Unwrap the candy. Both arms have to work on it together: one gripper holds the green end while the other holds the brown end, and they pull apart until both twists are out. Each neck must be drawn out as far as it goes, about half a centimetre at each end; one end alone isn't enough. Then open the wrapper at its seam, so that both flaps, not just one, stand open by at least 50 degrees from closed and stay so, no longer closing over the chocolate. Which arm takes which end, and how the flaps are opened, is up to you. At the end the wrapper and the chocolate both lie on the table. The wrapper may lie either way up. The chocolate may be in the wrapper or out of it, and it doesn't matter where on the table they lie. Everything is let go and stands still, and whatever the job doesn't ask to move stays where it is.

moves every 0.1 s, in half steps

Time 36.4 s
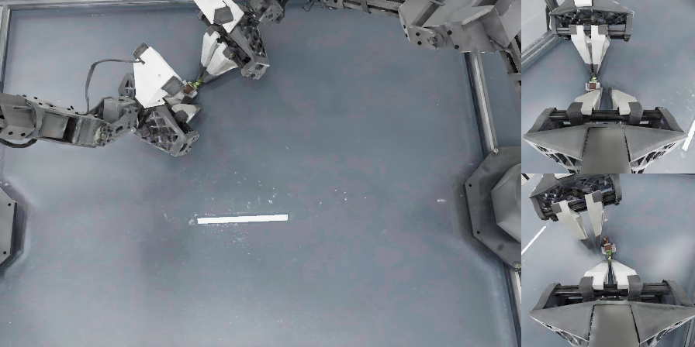C573 R476699350438561451445511583003 L473698337555568548565500424018

R494502482 L498498506
R496500488 L500498504
R498498494 L500498504
R500500498 L498498504
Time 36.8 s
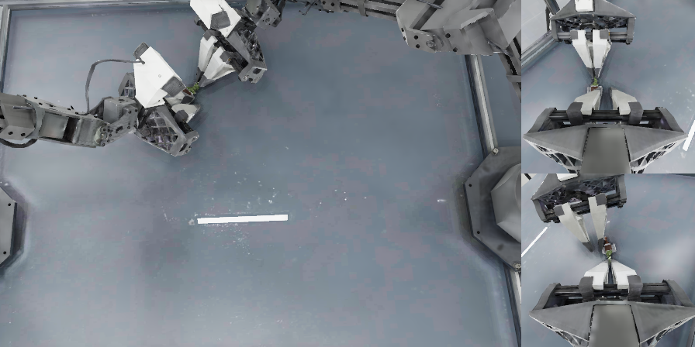C573 R475699348439561450444511582003 L473698337555568548565500424018

L500498504
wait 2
L498482500502500498500
L494468498504500496500
R500500500500500502514 L488458492504500494500
R500502498500500500514 L480460484504500496500
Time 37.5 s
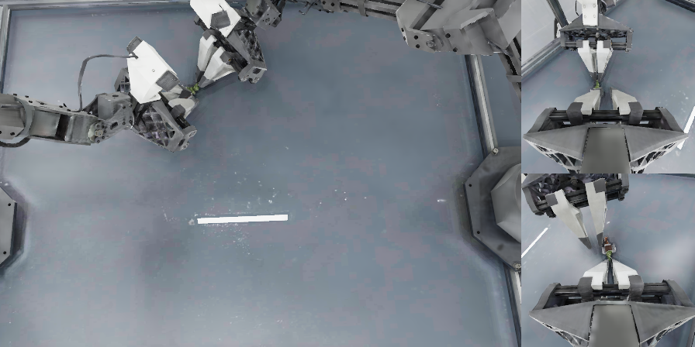C573 R475699348438561450444511582009 L472693338557565550566500425018

R500500500500500500519 L473468475504502498500
R502502498500500500510 L471472469504502496500
R512486510504502502505 L469478465
R522468517506506504500 L469482463504504498500
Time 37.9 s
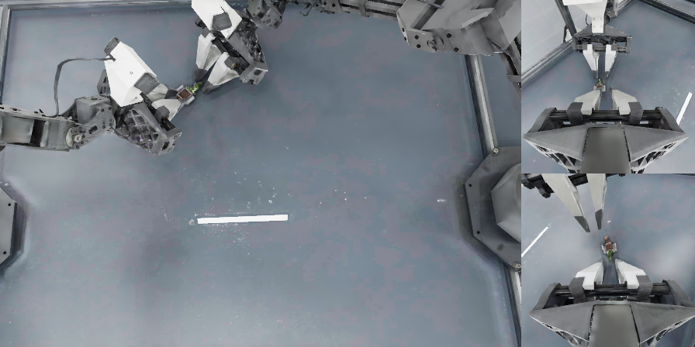C573 R475699348438561451444510582023 L467687335558563552567500425018

R527450527508508506500 L469488463
R527448533508508506500 L471494467502504498500
R525460527506508504500 L475498471
R514474518504504504500 L481502478
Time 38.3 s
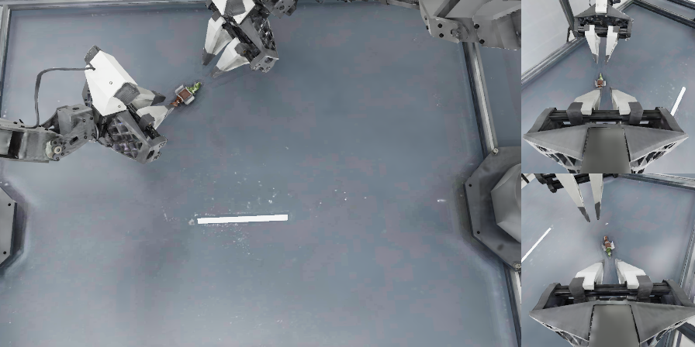C573 R479692352435561455447506585023 L463685331560561553566500425018

R512480514504504504500 L486502480502502500500
R512480514 L485502478
R512478514 L485504478
R512478516504504502500 L488504480
